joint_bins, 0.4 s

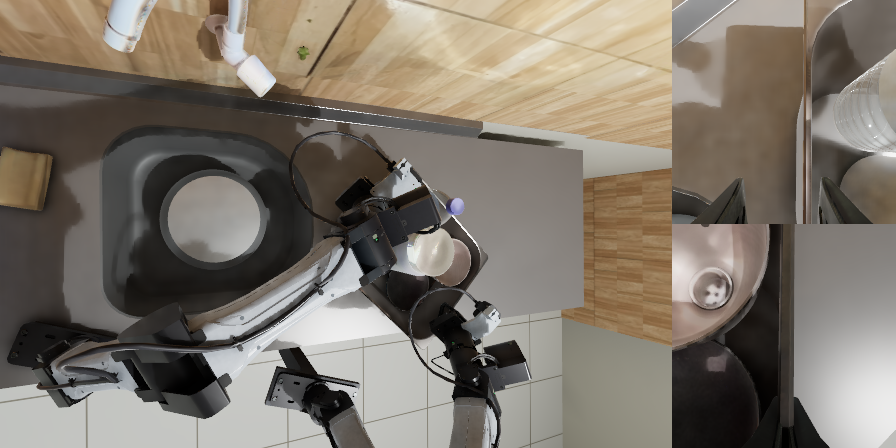R joints -46 85 47 -19 -15 -19, 276 -452 89, 55 -19 -81, -38 -93 -4, 4. L joints -43 132 124 -50 -9 -19, 438 -144 149, 50 -24 -83, -37 -93 5, 37. Camera 290 100 719, 12 -33 -94, 31 -88 35

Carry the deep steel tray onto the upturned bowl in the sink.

128 128 128 128 128 128 0 127 146 152 122 130 130 95
